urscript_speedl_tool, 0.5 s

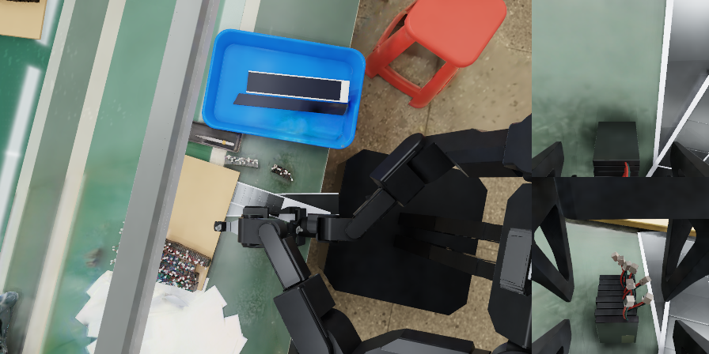R 14 1109 -73, -93 36 4, 4 1 100, 61. L -24 1104 -75, 10 99 0, 3 0 100, 64. Camera 1133, 0 100 6, 100 0 0

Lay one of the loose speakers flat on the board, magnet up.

speedl(in_tool([0.000, 0.000, 0.000, 0.02, 0.01, 0.00]), a=5) # right
rq_move(206) # right
speedl(in_tool([0.000, 0.000, 0.000, 0.00, 0.00, 0.00]), a=5) # left
rq_move(207) # left
